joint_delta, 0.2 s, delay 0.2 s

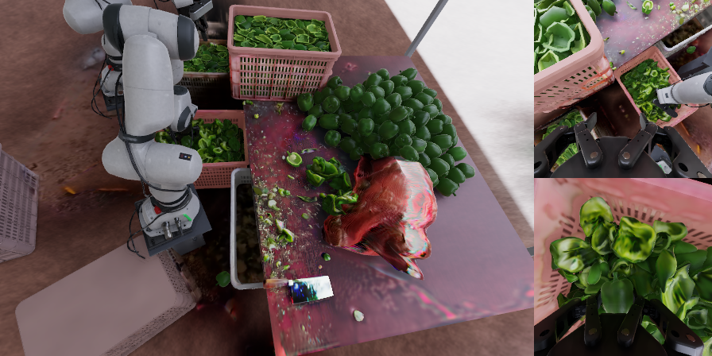R joints 59 39 11 -145 13 184 -34, 127 13 253, -9 7 -99, 99 -4 -10, 60. L joints 110 52 -136 -161 36 128 -1, 322 190 621, 14 -21 -97, -82 -57 0, 89. Camera 68 -814 1302, 29 38 -88, 88 -46 9

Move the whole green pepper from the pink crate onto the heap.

R506397497458518443512460
